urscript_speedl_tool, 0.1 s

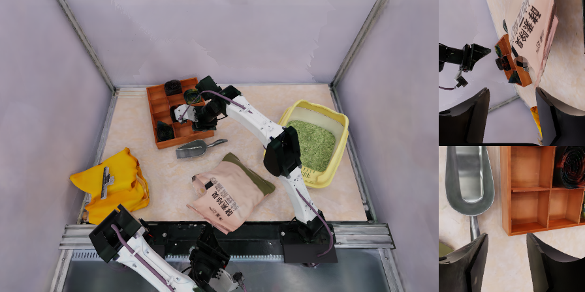R -97 809 567, -57 81 10, -24 -29 93, 45. L -59 780 137, 40 44 81, -27 89 -36, 53. Camera 970, -3 87 50, 100 3 0

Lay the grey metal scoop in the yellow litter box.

speedl(in_tool([0.003, 0.002, -0.002, 0.00, 0.00, 0.00]), a=5) # right
rq_move(129) # right
speedl(in_tool([0.000, 0.000, 0.000, 0.02, -0.01, 0.01]), a=5) # left
rq_move(101) # left
